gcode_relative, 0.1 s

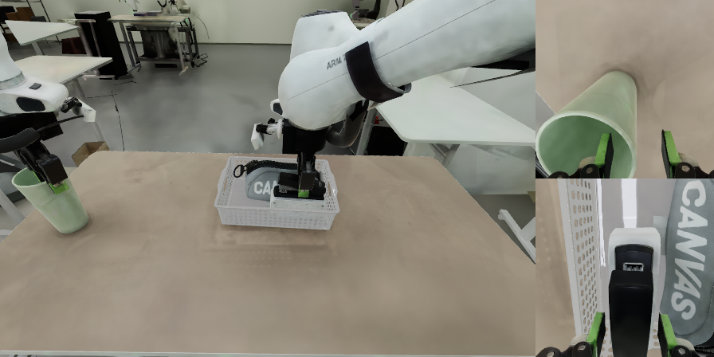R 479 -81 101, 0 0 -100, 100 -5 0, 47. L 419 445 147, 4 7 -100, -52 -85 -8, 43. Camera 26 8 485, 78 -1 -63, 0 -100 2

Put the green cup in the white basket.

T1 G91 G1 X0.0 Y0.0 Z0.0 A0.0 B0.0 C0.0 S48.3
T2 G91 G1 X0.0 Y0.0 Z0.0 A0.0 B0.0 C0.0 S39.7
